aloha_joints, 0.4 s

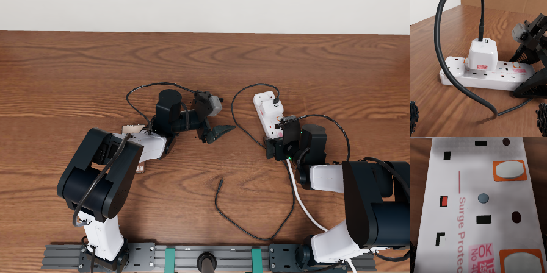R joints 1 101 25 32 -13 -10, 359 -220 13, 70 20 -69, 28 -96 0, 92. L joints -23 115 52 43 50 12, 387 -37 113, 28 -93 -23, -95 -30 6, 92. Camera 54 29 802, 36 -1 -93, 1 -100 2
[-0.401, 2.015, 0.902, 0.759, 0.876, 0.216, 0.99, 0.011, 1.760, 0.438, 0.561, -0.235, -0.179, 0.99]

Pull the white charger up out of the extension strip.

[-0.300, 1.881, 0.821, 0.682, 0.996, 0.297, 1.00, 0.009, 1.702, 0.440, 0.530, -0.235, -0.181, 1.00]
